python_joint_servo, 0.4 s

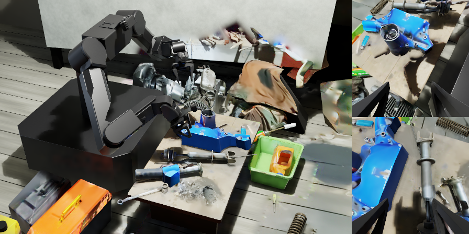R joints -41 36 71 -117 -43 -54 62, 420 -116 130, 57 18 -80, 31 -95 0, 64. L joints 7 -45 -13 131 55 -20 -74, 302 169 208, 40 -52 -76, -86 -51 -11, 61. Camera 879 -1521 1215, -29 77 -56, 94 35 0
right.servo_j([-0.707, 0.632, 1.241, -2.045, -0.744, -0.948, 1.084])
right.gripper.move(0.064)
left.servo_j([0.128, -0.784, -0.232, 2.285, 0.956, -0.350, -1.295])
left.gripper.move(0.061)

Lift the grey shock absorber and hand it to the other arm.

right.servo_j([-0.587, 0.762, 1.174, -2.026, -0.833, -0.820, 0.927])
right.gripper.move(0.054)
left.servo_j([0.511, -0.791, -0.550, 2.136, 1.166, -0.434, -1.429])
